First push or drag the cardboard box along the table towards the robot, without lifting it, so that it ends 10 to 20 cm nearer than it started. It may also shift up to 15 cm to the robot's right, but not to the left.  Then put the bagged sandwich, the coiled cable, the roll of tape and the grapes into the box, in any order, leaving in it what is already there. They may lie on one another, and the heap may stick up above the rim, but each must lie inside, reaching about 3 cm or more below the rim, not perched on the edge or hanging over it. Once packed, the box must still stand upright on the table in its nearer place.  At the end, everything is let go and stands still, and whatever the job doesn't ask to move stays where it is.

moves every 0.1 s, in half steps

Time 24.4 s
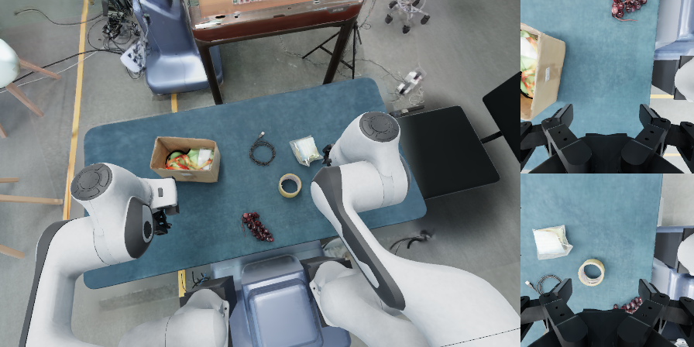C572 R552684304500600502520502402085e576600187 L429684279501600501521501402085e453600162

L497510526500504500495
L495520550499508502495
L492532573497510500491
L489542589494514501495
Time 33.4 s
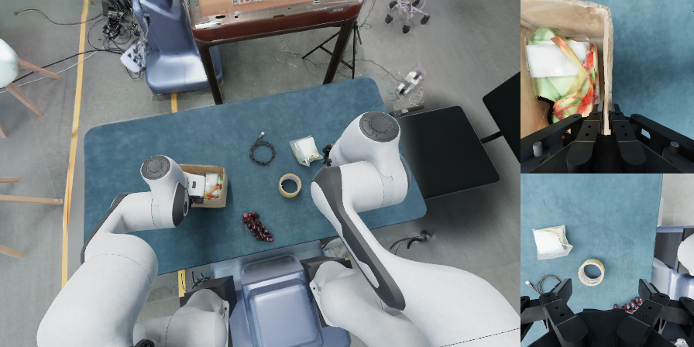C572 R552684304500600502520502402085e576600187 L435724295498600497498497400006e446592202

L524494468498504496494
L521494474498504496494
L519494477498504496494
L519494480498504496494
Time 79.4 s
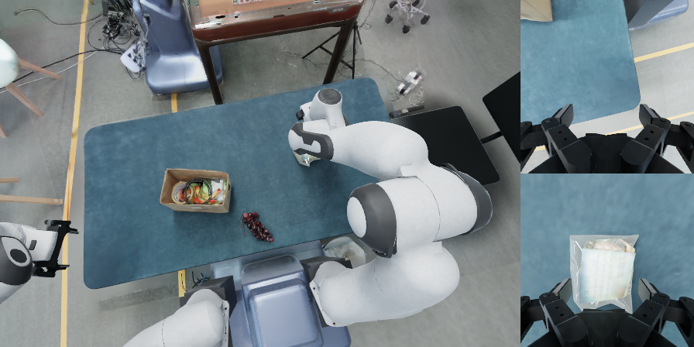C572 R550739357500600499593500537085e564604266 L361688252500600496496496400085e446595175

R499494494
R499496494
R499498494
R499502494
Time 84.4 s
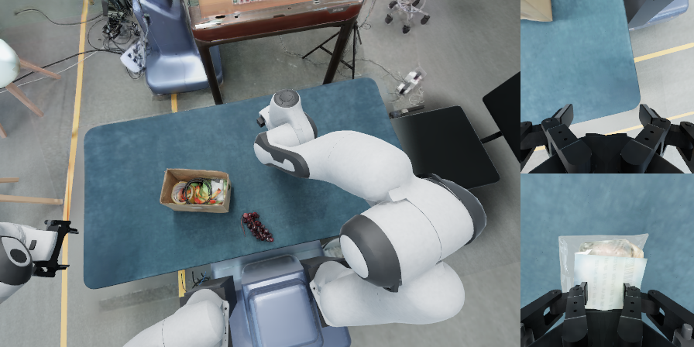C572 R514726347499600500581500559038e557600256 L361688252500600496496496400085e446595175

R434422442501474498490
R434422442498474499490
R434422444498474499490
R432422447498476499490
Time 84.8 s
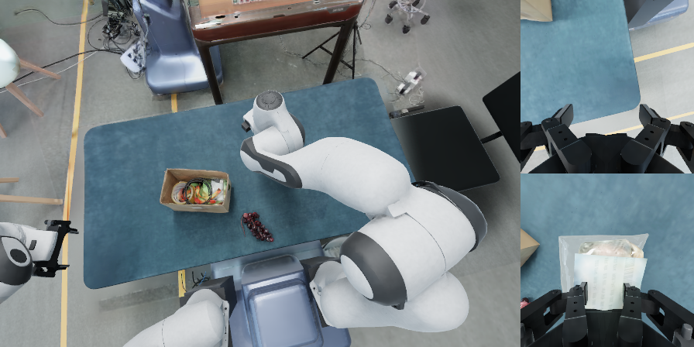C572 R503720341500600500574500567038e555598252 L361688252500600496496496400085e446595175

R431422449500476500490
R428424449500476500490
R428426446500476500490
R426428445498476499490
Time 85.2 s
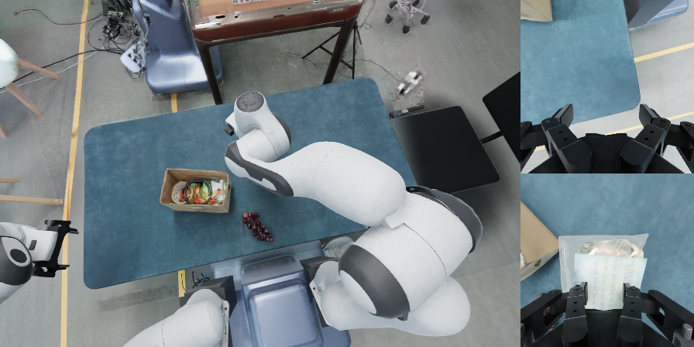C572 R490714336500600500567500574038e553598249 L361688252500600496496496400085e446595175

R426430445498476499490
R426434445498474499490
R426438448500474500490
R426444448498474499490
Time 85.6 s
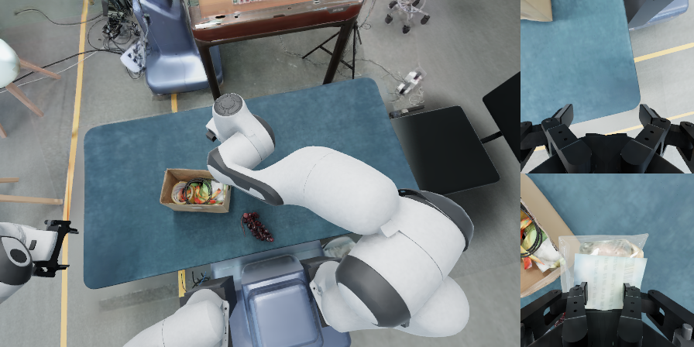C572 R478708330499600500559500581038e551598248 L361688252500600496496496400085e446595175

R425450450498474499490
R422456450500472497490
R418462452500472497490
R417470453500470497490
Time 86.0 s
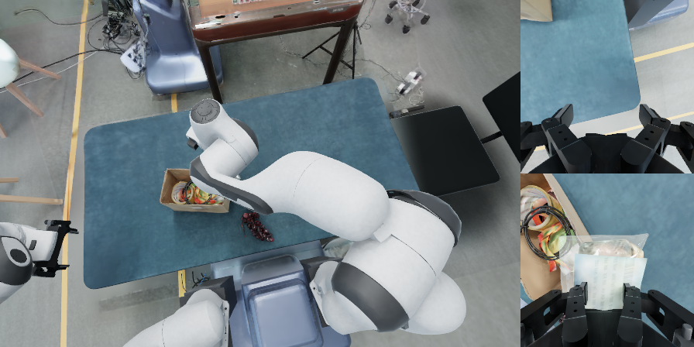C572 R465705324499600501549500587038e548598248 L361688252500600496496496400085e446595175

R416474455497472497490
R414478456497472497490
R414480456497472497490
R414480456498472499490
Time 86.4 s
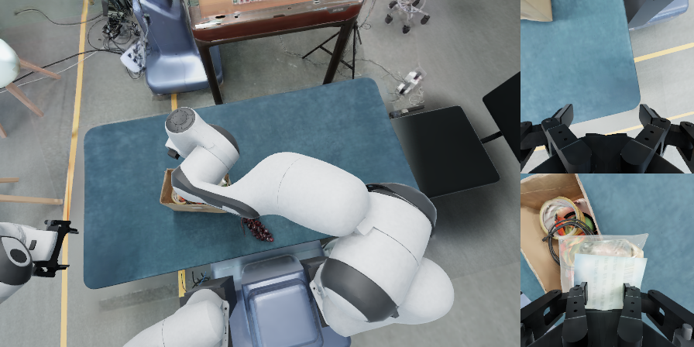C572 R452705318499600500539500592038e544601251 L361688252500600496496496400085e446595175

R414480456500472497490
R417478456500474497490
R423476458500478497490
R441474465498482499490
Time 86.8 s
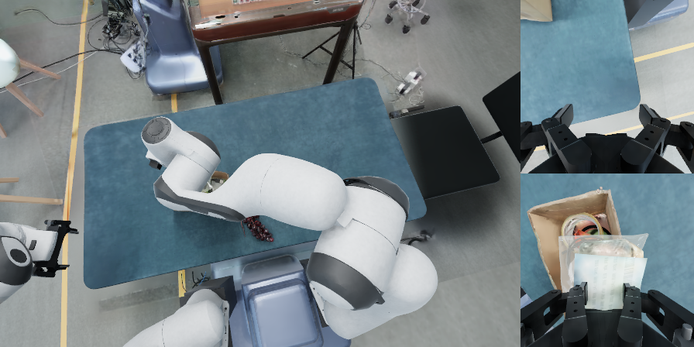C572 R439706312499600500529500596038e538605255 L361688252500600496496496400085e446595175

R451474471498484499490
R460472476500484497490
R466472478500482497490
R470470476500484497490
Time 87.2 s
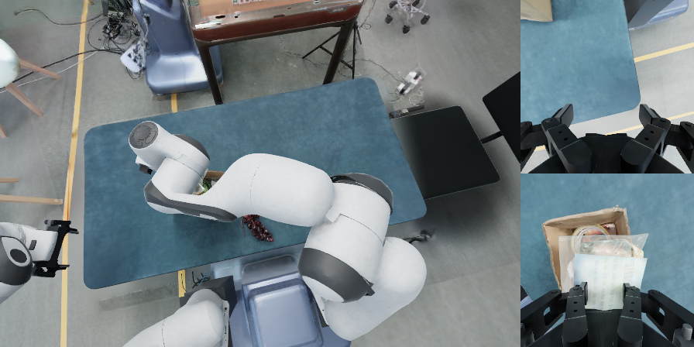C572 R433707310499600500524500597038e535607257 L361688252500600496496496400085e446595175

R479470478500486497490
R485468480500484497490
R487468481500480497490
R487466481500478497490
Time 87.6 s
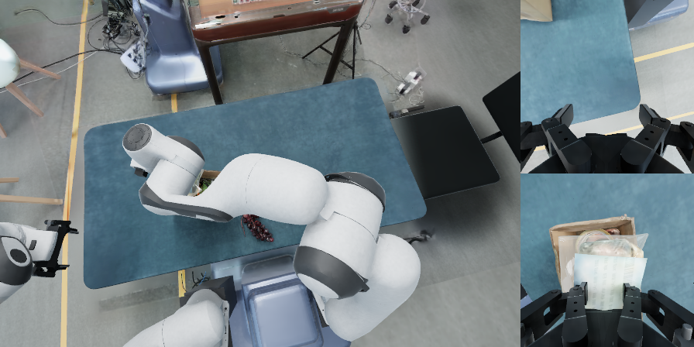C572 R430707309499600500519500598038e533609258 L361688252500600496496496400085e446595175

R485466480500478497490
R484468479500478497490
R488468480500482497490
R492468481498486499490
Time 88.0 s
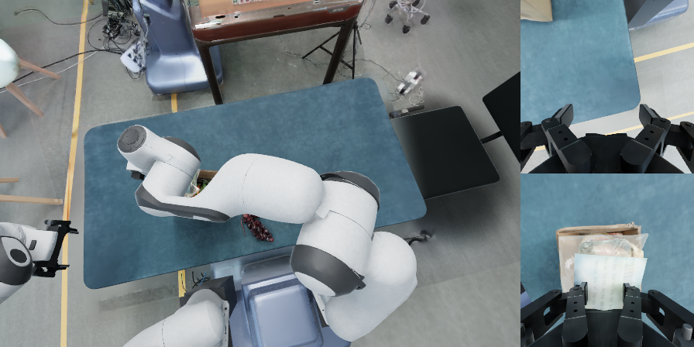C572 R427708308499600500512500599038e532610258 L361688252500600496496496400085e446595175

R497466485498490499490
R501466486500490497490
R503466487500492497490
R503466487500492497490
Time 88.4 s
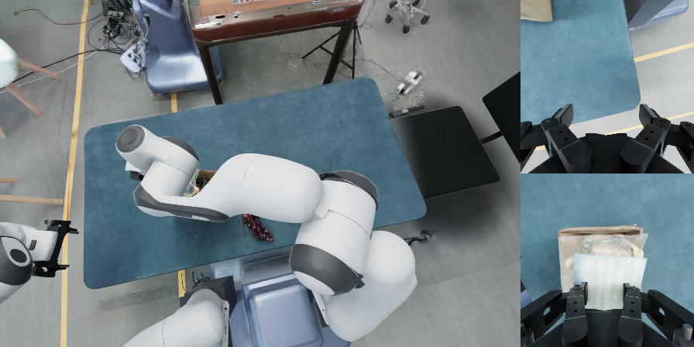C572 R427707308500600500510500599038e531610259 L361688252500600496496496400085e446595175

R502468488501494498490
R505476491
R509484495
R511492499
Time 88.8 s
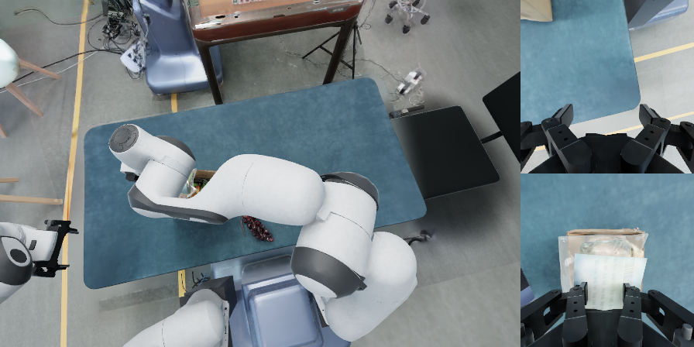C572 R426703306500600500508500600038e532610258 L361688252500600496496496400085e446595175

R510498500
R508502499
R508506499
R506504499
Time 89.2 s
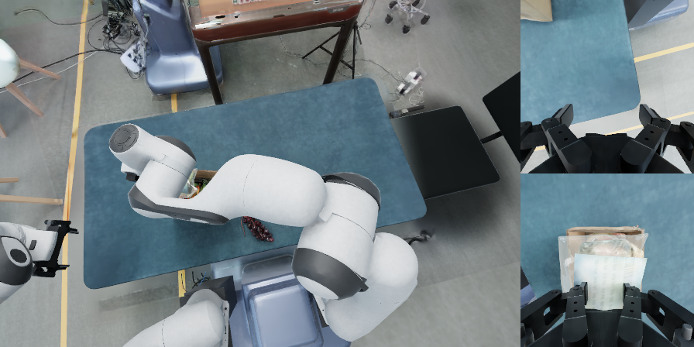C572 R427703306501600500508500600038e532609257 L361688252500600496496496400085e446595175

R503502500
hold
hold
hold
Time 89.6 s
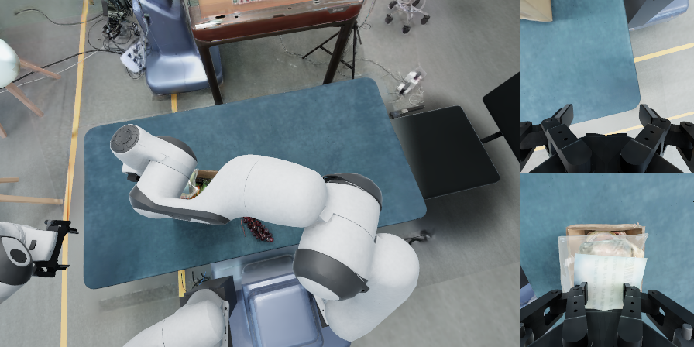C572 R428703306501600500508500600038e532609257 L361688252500600496496496400085e446595175

R496500502
R496502502
hold
hold
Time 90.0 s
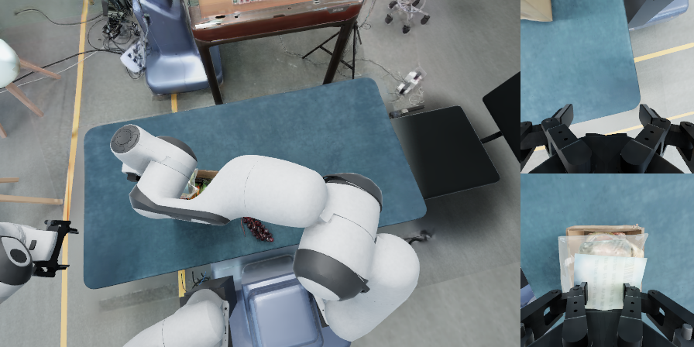C572 R427703306500600500508500600038e532609257 L361688252500600496496496400085e446595175

hold
hold
R500516500
R500530500499498502490
R500548500
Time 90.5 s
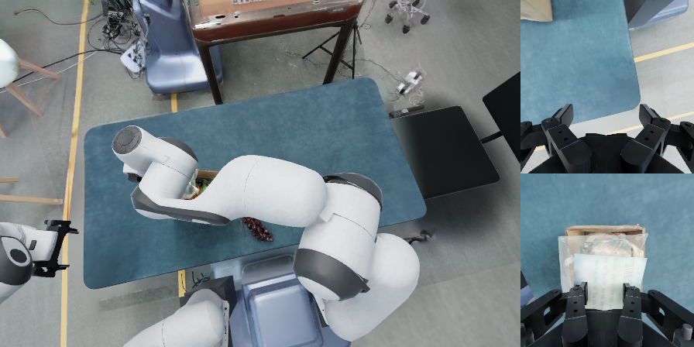C572 R427705306500600500508500600038e532609257 L361688252500600496496496400085e446595175

R500562500
R499568502
R496568505
R495556506
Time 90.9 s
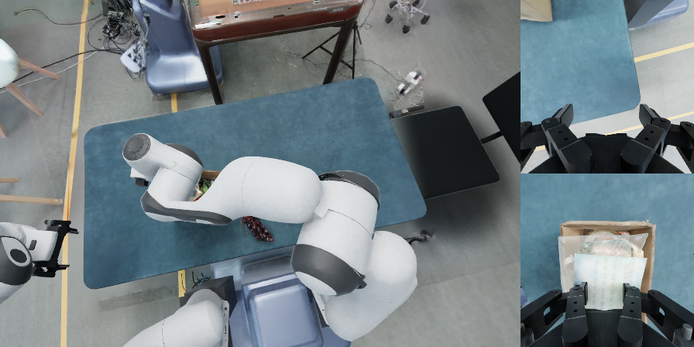C572 R428713305499600500506500600038e532610259 L361688252500600496496496400085e446595175

R494546508
R492538507
R492534507
R492532507
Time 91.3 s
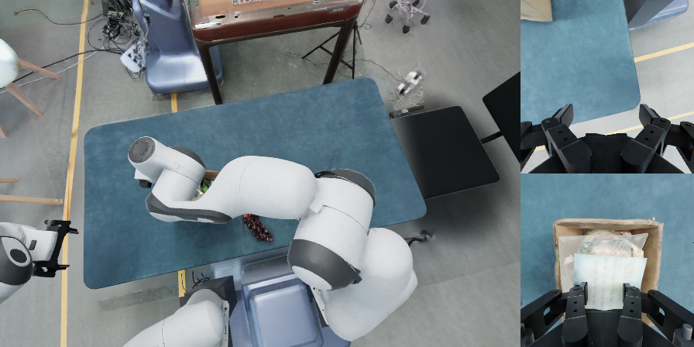C572 R428718305499600500506501600038e531611260 L361688252500600496496496400085e446595175

R492528507
R492526507
R492528507
R492528504
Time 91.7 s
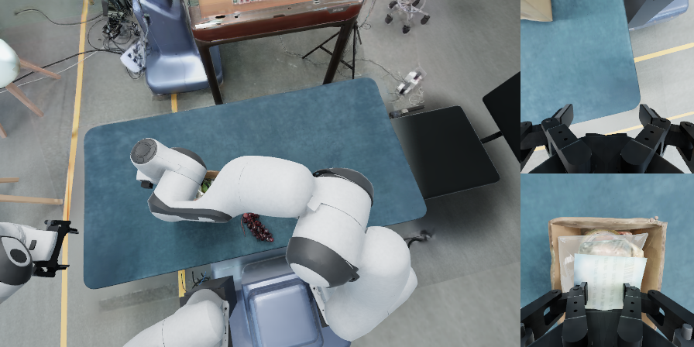C572 R428720306499600499505501600038e530612261 L361688252500600496496496400085e446595175

R492524504
R492520504
R491514505501504498520
R492512507501504498520
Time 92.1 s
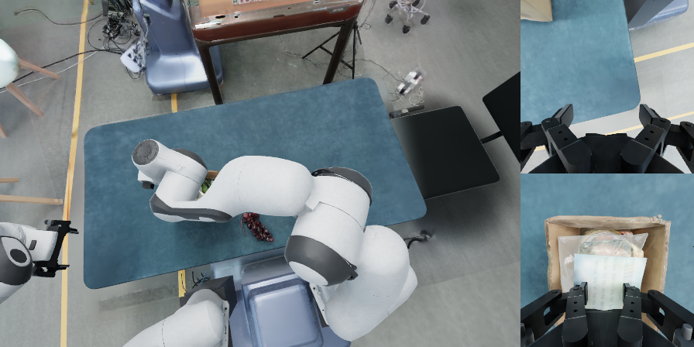C572 R429722306499600499506501600040e530613262 L361688252500600496496496400085e446595175

R491510505501504498520
R490506502501502498515
R490502502
R493500502
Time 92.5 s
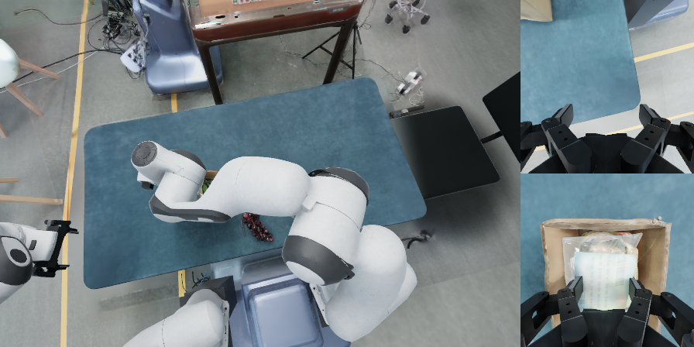C572 R428723306500600500507500600058e529614262 L361688252500600496496496400085e446595175

hold
hold
R504500501
R504500498
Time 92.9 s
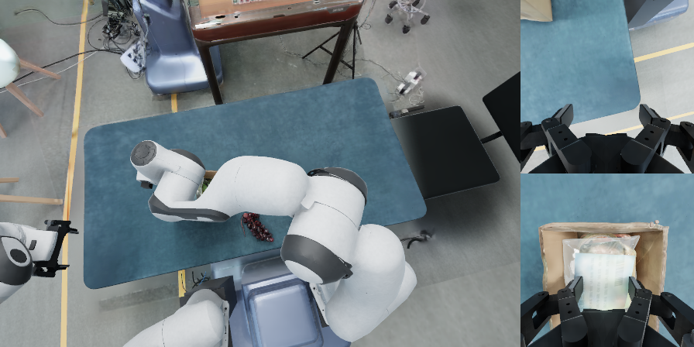C572 R427723307499600500507500600058e529614262 L361688252500600496496496400085e446595175

R504500498
R504498498
hold
hold
